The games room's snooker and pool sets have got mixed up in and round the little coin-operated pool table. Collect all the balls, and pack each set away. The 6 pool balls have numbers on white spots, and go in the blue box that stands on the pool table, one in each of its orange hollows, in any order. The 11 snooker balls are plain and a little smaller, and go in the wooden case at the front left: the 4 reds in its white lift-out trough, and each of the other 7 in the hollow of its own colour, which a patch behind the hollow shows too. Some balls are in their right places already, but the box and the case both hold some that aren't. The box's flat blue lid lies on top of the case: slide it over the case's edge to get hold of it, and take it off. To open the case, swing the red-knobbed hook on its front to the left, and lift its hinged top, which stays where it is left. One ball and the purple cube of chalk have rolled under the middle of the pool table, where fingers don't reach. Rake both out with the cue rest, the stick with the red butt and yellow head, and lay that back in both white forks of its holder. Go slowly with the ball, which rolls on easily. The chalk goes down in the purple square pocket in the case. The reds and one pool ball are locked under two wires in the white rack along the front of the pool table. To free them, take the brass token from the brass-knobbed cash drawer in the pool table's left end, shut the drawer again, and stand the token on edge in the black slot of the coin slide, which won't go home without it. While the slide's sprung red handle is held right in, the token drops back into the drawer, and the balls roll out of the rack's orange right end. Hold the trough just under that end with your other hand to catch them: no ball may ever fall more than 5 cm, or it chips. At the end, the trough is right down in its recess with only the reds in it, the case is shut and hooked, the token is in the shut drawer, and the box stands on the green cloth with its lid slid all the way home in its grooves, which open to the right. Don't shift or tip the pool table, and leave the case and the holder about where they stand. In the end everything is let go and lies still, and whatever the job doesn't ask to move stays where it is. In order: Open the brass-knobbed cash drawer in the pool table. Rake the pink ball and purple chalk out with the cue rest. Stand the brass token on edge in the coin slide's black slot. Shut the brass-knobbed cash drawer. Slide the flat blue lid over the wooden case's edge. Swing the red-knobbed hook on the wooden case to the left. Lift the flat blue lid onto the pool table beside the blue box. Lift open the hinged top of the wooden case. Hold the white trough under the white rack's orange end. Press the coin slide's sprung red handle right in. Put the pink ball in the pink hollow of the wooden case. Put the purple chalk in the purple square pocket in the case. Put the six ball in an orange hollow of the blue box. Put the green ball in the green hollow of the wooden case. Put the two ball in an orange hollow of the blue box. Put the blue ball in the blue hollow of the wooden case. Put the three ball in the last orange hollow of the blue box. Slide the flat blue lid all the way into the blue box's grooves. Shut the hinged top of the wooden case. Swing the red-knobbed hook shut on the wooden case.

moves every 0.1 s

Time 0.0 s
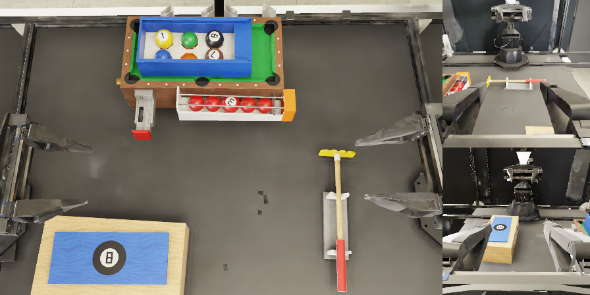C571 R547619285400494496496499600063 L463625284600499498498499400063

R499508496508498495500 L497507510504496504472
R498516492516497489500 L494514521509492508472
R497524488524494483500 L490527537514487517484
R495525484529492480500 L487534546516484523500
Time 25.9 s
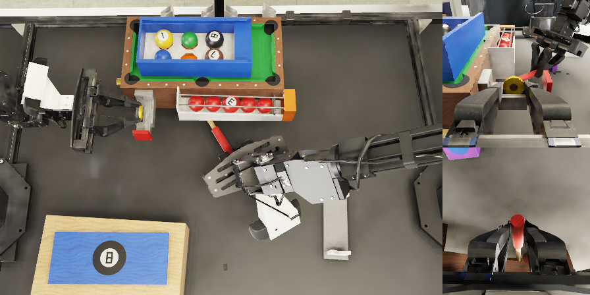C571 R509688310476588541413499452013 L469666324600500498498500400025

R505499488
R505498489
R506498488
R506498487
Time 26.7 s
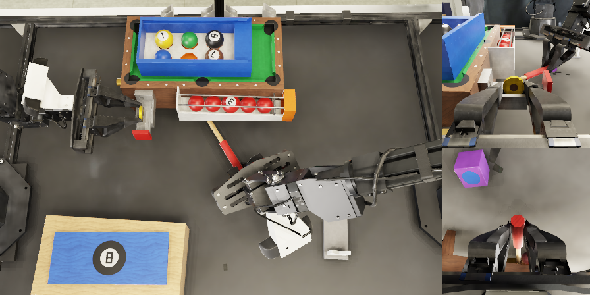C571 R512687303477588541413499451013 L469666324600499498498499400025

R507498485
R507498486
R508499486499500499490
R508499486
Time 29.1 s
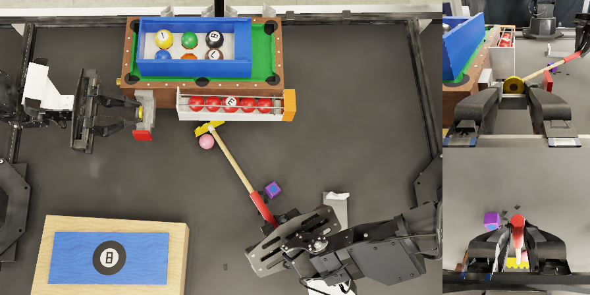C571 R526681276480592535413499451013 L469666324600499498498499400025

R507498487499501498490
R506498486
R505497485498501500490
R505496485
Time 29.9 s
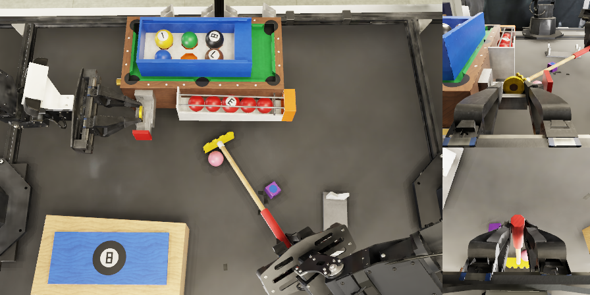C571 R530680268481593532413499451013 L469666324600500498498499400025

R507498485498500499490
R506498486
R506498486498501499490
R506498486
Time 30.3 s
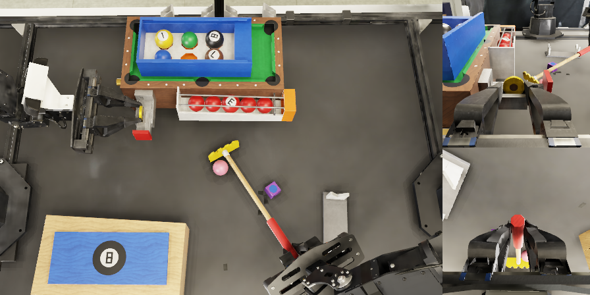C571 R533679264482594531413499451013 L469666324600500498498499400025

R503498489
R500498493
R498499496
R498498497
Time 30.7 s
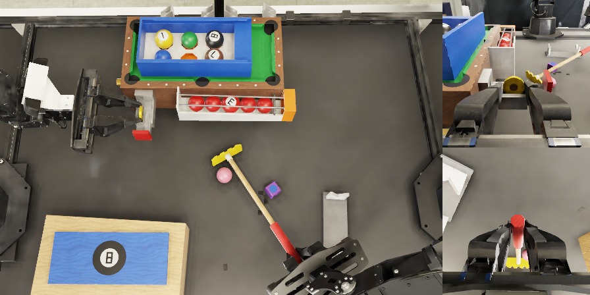C571 R534679262483594530413500451013 L469666324600500498498499400025

R498499497
R498499497
R498499497
R499501498
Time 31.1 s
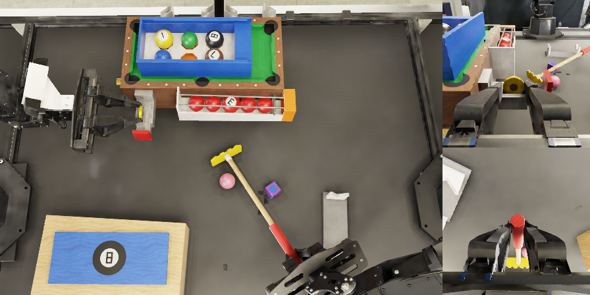C571 R534678262482594530413499452013 L469666324600500498498499400025

hold
hold
hold
hold
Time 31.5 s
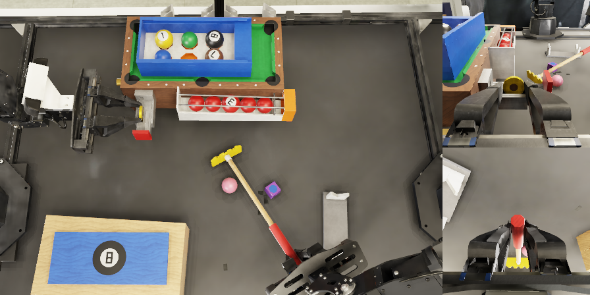C571 R534678262482594530412499452013 L469666324600500498498499400025

hold
hold
hold
hold
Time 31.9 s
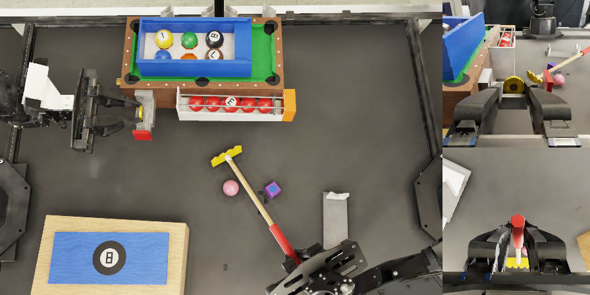C571 R534679262482594530412499452013 L469666324600500498498499400025

hold
hold
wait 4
R502490500501501500490 L501500499500500500514
R503482499501503500490 L501500499500500500510
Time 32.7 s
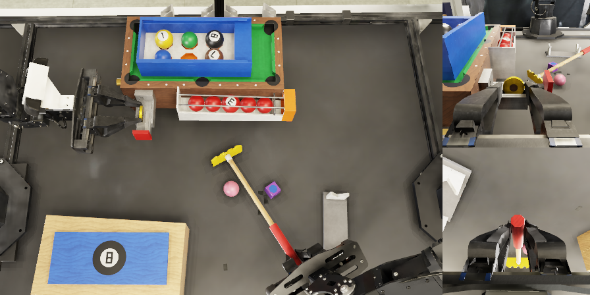C571 R534677262483594531412500452013 L469666324600500498498500400030

R514486496503511501490 L500500500500500500507
R524494492505518502490
R539504487509527502490 L492490501
R549509485512533502490 L485480501
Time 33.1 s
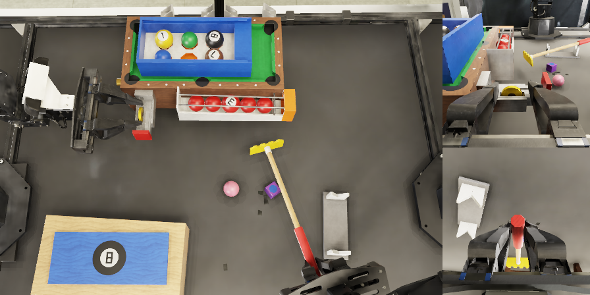C571 R543676258490591540402498479013 L469664324600500497497500400034

R547514489512530501490 L482474499501497502500
R541514493510525500490 L483475496501496504500
R525519499507515499490 L481487482504491511500
R514524503504507498490 L478499471506487518500
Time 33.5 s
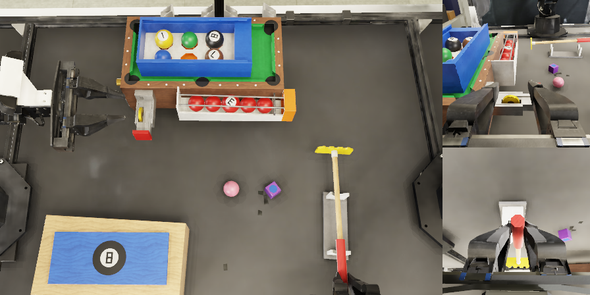C571 R554681254501587550400497506013 L463657321600508505505505400034

R507524505502502498490 L472509455507488520500
R505521504 L469513447506490519500
R504513504 L476512462503493512500
R504507504 L473514458496499509500
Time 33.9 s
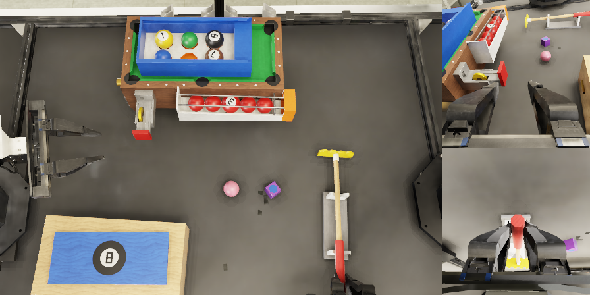C571 R555686254502587550400498507013 L454658305595525515512515402034

R503503504 L469516454491502508500
R503503504 L476513463494503506500
R503502504 L479513462491507508500
R504502504 L483511476490505508500
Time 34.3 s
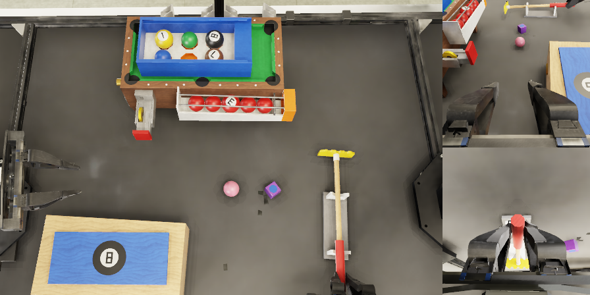C571 R555687254502586550400498507013 L447660292595531510508507401034

R502501503 L477514461485511512500
R502501503 L475515462485510524500
L475514458487512536500
L478508466494507541500
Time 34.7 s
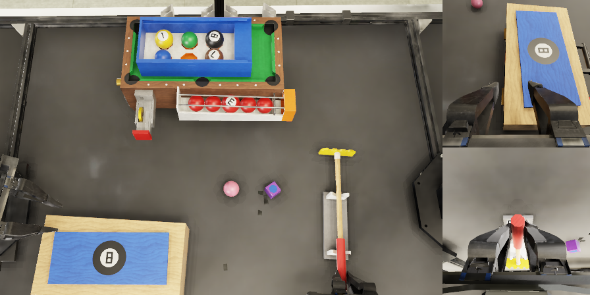C571 R555687255502586551400499507013 L438665277580558488493489401034

L481507472499503544500
L483506472505502544500
L484505474508501543500
L486505476510500539500
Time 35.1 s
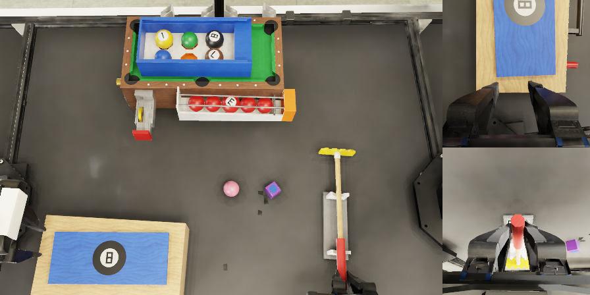C571 R555687255502586551400499507013 L431668267540591490496491400034

L488503479511498536500
L492507486508498525500
L496510492505498514500
L500508496502498506500
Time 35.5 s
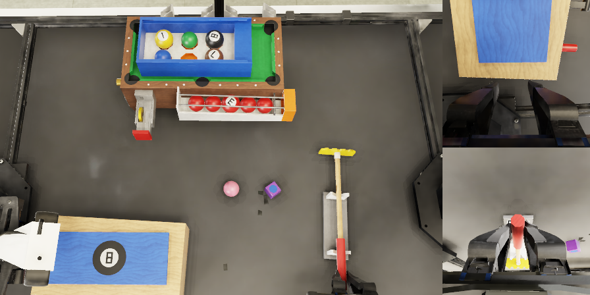C571 R555687255502586551400499507013 L428671263512599499498499400034

L502503498
L503500499
L503499499
L503499500
L503499500
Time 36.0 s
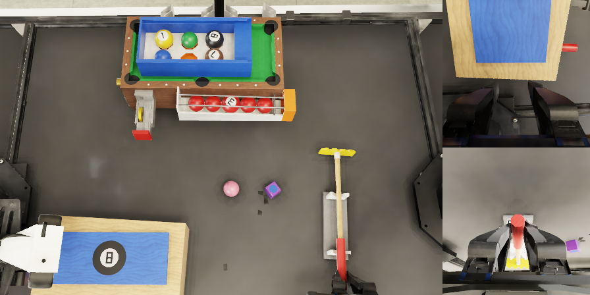C571 R555687255502586551400499507013 L428672262511599499498499400034

L503499500
L502499500
hold
hold
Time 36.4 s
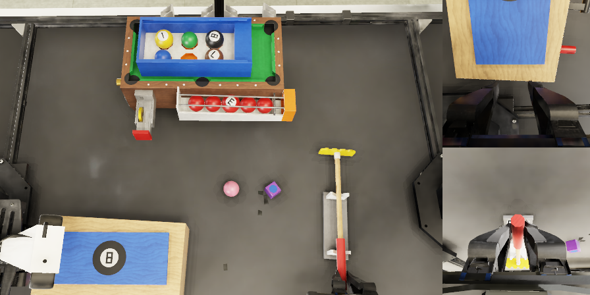C571 R555687255502586551400499507013 L428671262511599499499499400034

hold
hold
R500500499500500500514
R500500499500500500514
R499500500500500500511
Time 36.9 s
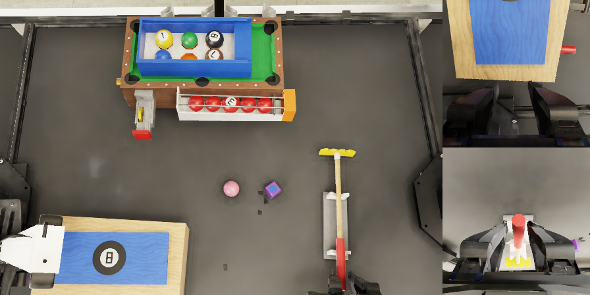C571 R555687255502586551400499507024 L428671262511599499499499400034

hold
hold
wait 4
R500488500
R500475500
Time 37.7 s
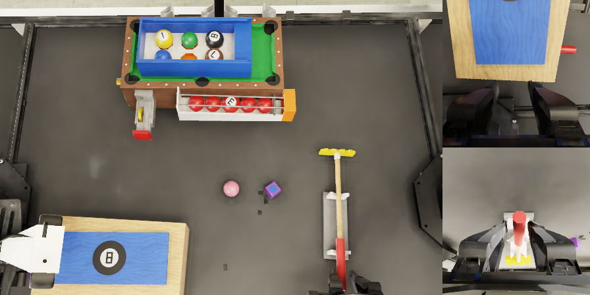C571 R556685255503586552400499507025 L428671262511599499499499400034

R495467499493500503500
R490466498487499505500
R483476499480499509500
R480487500475500511500
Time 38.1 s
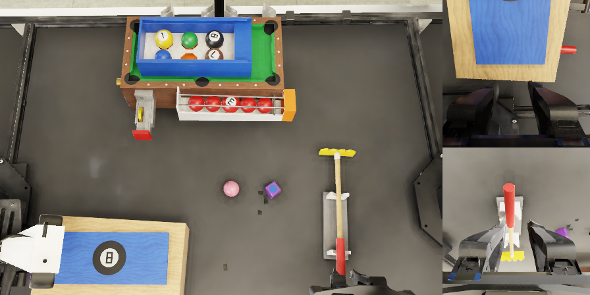C571 R552675255495593537400493505025 L428671262511599499499499400034

R475495502471499516500
R470498503468499520500
R464498502468498526500
R462498503470499530500
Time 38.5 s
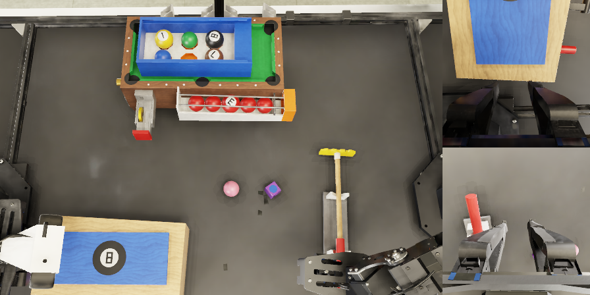C571 R541673256469595500405469508025 L428671262511599499499499400034

R459497503475499534500
R456496504479500536500
R452495505486501539500
R450495508491503540500
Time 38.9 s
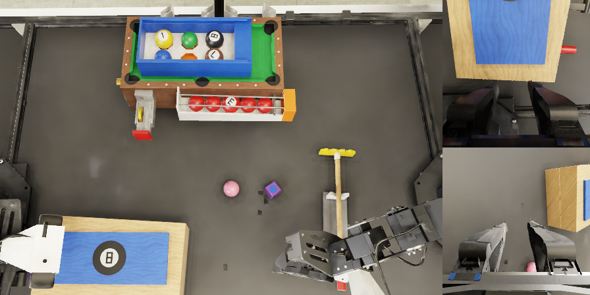C571 R525671257431569479428433516025 L428671262511599499499499400034

R451497509499505540500
R452497510505508540500
R456498511510510538500
R459497508513511537500
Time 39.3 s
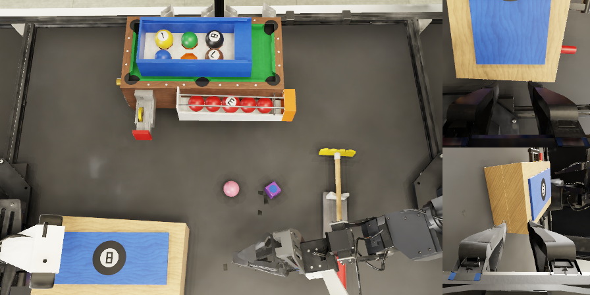C571 R509670260405530489468406512025 L428671262511599499499499400034

R466495506513511532500
R472494505512510528500
R483502503507507518500
R491509501503504510500
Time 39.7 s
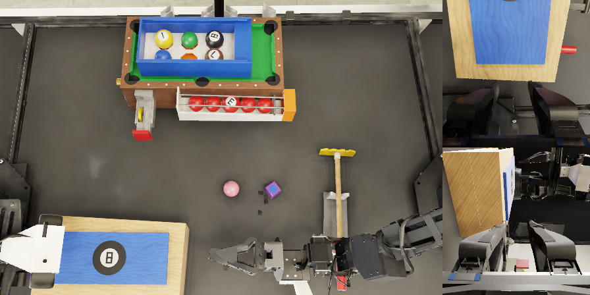C571 R500669262400504500496400500025 L428671262511599499499499400034

R496508499501502505500
R498503499
R499500498
hold
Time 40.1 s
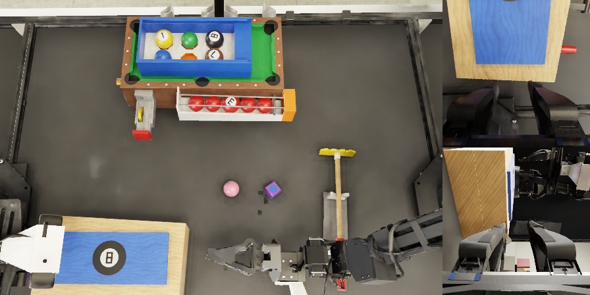C571 R499671262400501502499400499025 L428671262511599499499499400034

R500499498
R500498498
hold
hold
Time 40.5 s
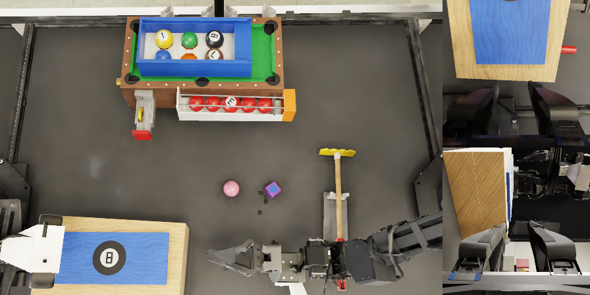C571 R499671262400500502500400499025 L428671262511599499499499400034

hold
hold
L501504501500500500506
L501508502500500500506
L501511503
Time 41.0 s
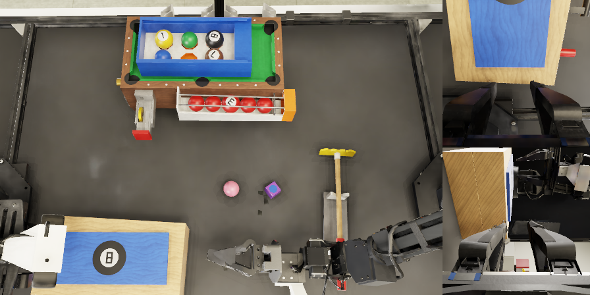C571 R499671262400500502500400499025 L429672262512599499500499400039

L499514504
L504510503
L509506502
L512503502
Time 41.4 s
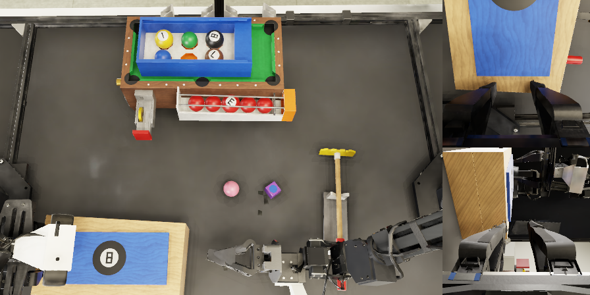C571 R499671262400500502500400499025 L431675263511599500500500400039

L516500500
L517499499
L517499499
L517499499
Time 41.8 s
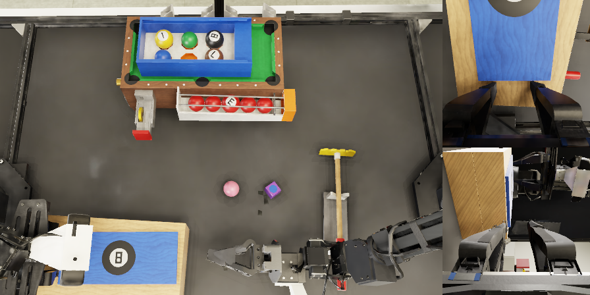C571 R499671262400500502500400499025 L436675263511599500500500400039

L517499499
L517499500
L518498499
L518498499
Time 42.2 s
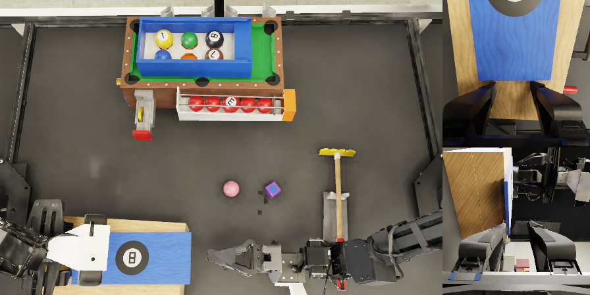C571 R499671262400500502500400499025 L442675263510599500500500400039

L518498499
L512499499
L506498500
L502498500
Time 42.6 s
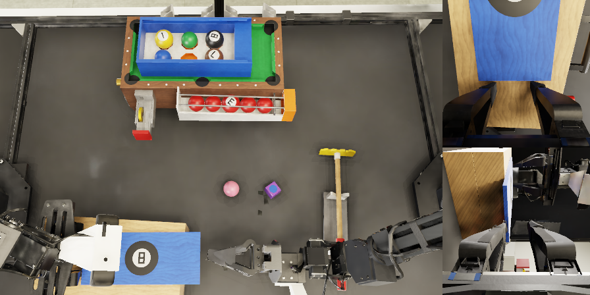C571 R499671262400500502500400499025 L445675263510599500500500400039

hold
L502499500
hold
hold
hold
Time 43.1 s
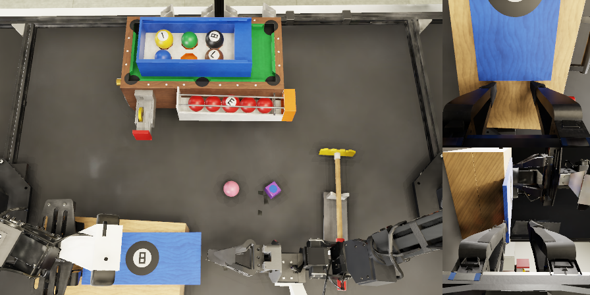C571 R499671262400500502500400500025 L446675263511599500500500400040

hold
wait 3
R495504501 L496491500500500500460
R490509501 L492483500500500500460
R486509503500500499500 L493483493502501501475
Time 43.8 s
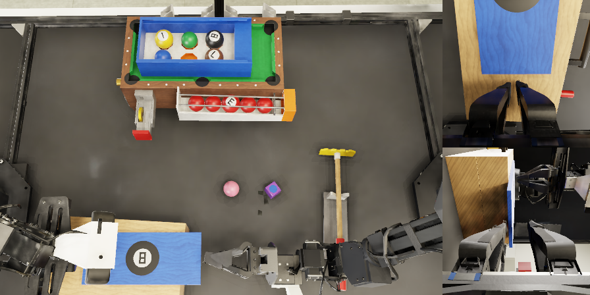C571 R497673261400500501500400499025 L444672263511599500500500400002

R484508504 L495488487504502502495
R482505506 L495492472510504504500
R481502506 L493495462515505505500
R488500504 L492498457519505504500
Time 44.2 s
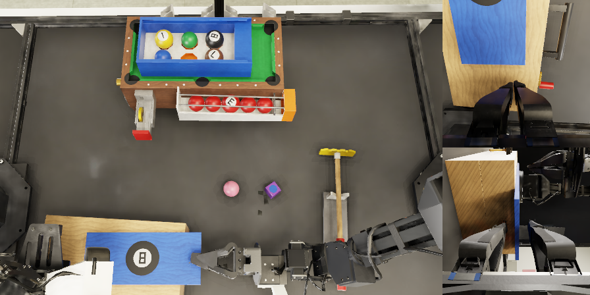C571 R492675261400500501500400500025 L443669253506599512497512401000

R494499505 L493500457520504502500
R497499504 L495506470516502500500
R498500504 L497511482510501499500
R499499504 L499521494505500499500
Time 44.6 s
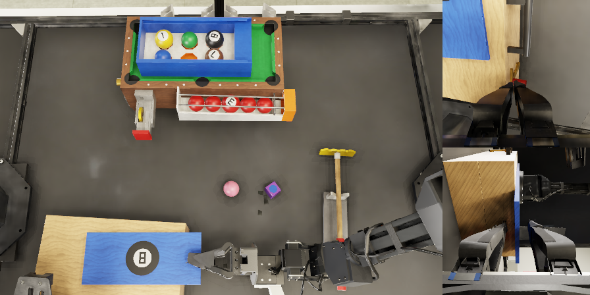C571 R491675261400500501500400500025 L441671243505596527494527404000

R499499504 L499528498
R499499505 L497530502
R499499503 L494529505
L489522505
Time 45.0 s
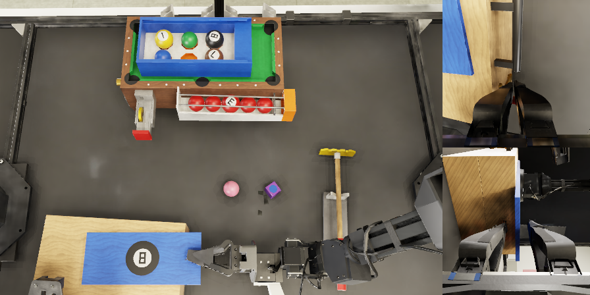C571 R491675262400501502499400500025 L442681243506596527495527404000

L484516505
L481511505
L482509505
L483508504
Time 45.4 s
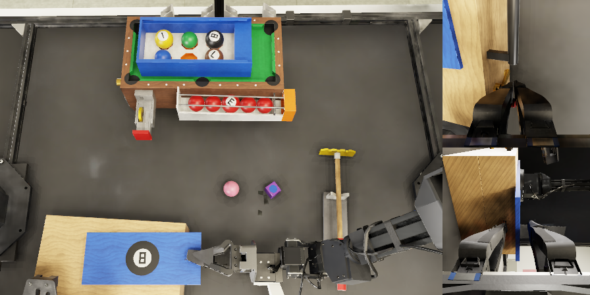C571 R491675262400501502499400500025 L438685243506596528495528404000

L484507504
L487505503
L491503503
L494501503
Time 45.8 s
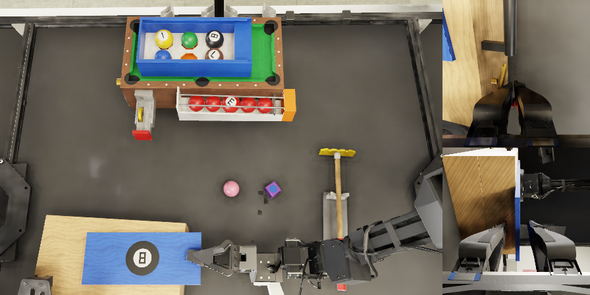C571 R491675262400501502499400500025 L435687243506596528495528404000

L495500503
L494500503
L494500503
L496501502
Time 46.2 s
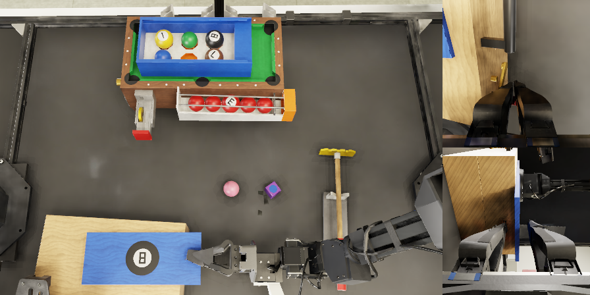C571 R491675262400501502499400500025 L434687243506596528495528404000

L497500503
L498500502
hold
hold
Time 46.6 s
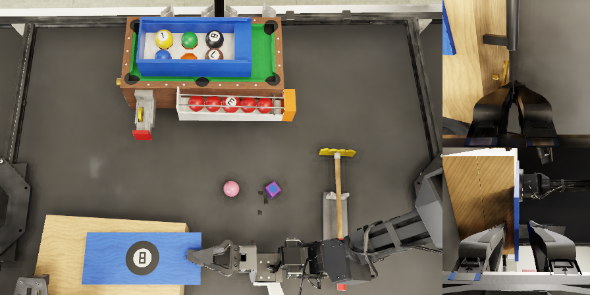C571 R491674262400501502499400500025 L434687244506596528495529404000

hold
R501501501500500500475 L505489498501501500522
R500500500500500500475 L510477496500501500522
R500500500500500501487 L520466491500500500515
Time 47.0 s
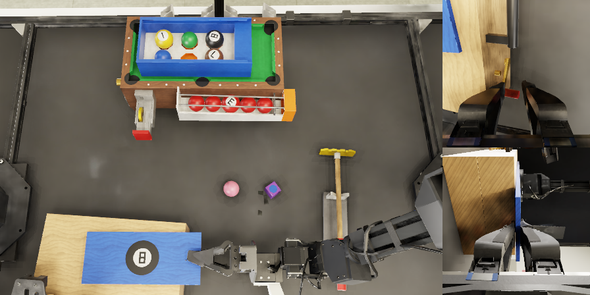C571 R491674262400500501500400500005 L435682243506595530493530405020

L529461490501499500500
L541472488504498500500
L548485488508498501500
R500502501 L546495490510499501500
